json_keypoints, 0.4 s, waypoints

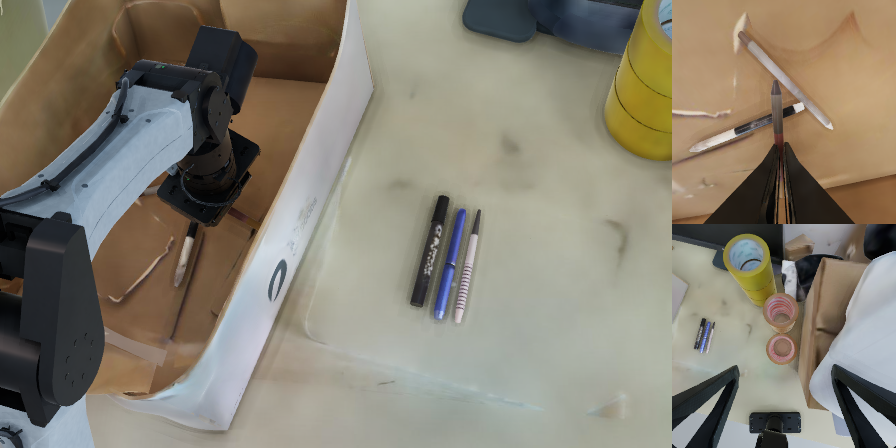R 274 -352 310, 50 1 -87, 0 -100 -1, 98. L 401 246 41, 10 14 -98, 88 -48 2, 7. Camera 0 -1 855, 41 12 -90, 5 -99 -11
{"right": {"points": [213.9, -352.5, 414.1, 273.8, -292.9, 310.5, 273.5, -410.9, 309.6]}, "left": {"points": [389.0, 228.4, 158.8, 412.8, 239.2, 40.9, 388.8, 252.2, 40.4]}}

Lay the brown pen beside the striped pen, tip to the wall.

{"right": {"points": [213.8, -352.4, 414.2, 273.7, -292.7, 310.6, 273.3, -410.9, 309.6]}, "left": {"points": [405.8, 225.1, 218.0, 423.5, 238.5, 99.6, 405.9, 248.0, 99.8]}}
